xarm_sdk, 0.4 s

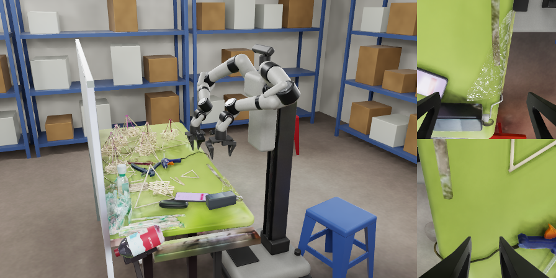R 338 -96 108, -1 -2 -100, 100 0 -1, 29. L 298 178 165, -2 -1 -100, -100 0 2, 89. Camera 918 1697 849, -32 -88 -34, -94 34 0
right.set_servo_cartesian([338.0, -95.7, 108.1, -179.2, 0.9, 89.7])
right.set_gripper_position(270)
left.set_servo_cartesian([297.9, 177.6, 164.9, 178.9, -0.5, -90.2])
left.set_gripper_position(840)

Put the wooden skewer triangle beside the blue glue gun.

right.set_servo_cartesian([366.6, -8.1, 53.8, -179.4, 0.4, 91.5])
right.set_gripper_position(264)
left.set_servo_cartesian([300.1, 177.8, 165.9, 178.9, -0.5, -90.2])
